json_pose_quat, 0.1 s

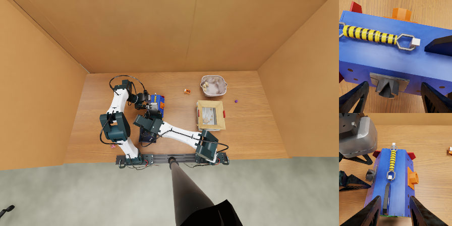R 303 124 185, 82 -1 -58, -1 -100 1, 36. L 380 190 118, 4 -59 -80, -100 -9 2, 61. Camera 19 35 896, 35 -1 -94, -2 -100 0
{"right": {"position": [0.303, 0.124, 0.185], "rotation": [0.006, 0.888, -0.001, 0.460], "gripper": 0.036}, "left": {"position": [0.380, 0.190, 0.118], "rotation": [0.217, 0.705, -0.637, 0.225], "gripper": 0.061}}

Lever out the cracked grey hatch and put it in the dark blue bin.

{"right": {"position": [0.310, 0.136, 0.170], "rotation": [0.014, 0.884, -0.027, 0.467]}, "left": {"rotation": [0.217, 0.705, -0.637, 0.224], "gripper": 0.062}}
